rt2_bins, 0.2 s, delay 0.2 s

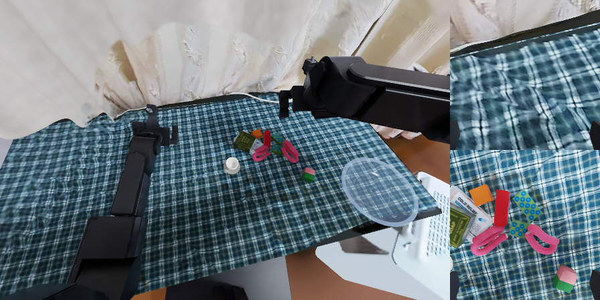R 541 -191 205, 25 -1 -97, -1 -100 1, 99. L 607 260 62, 84 6 -54, -2 -99 -14, 99. Base. Camera 216 24 573, 50 -1 -87, 0 -100 1

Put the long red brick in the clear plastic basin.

0 128 128 128 128 128 128 2 128 128 128 128 128 128 2 134 128 129
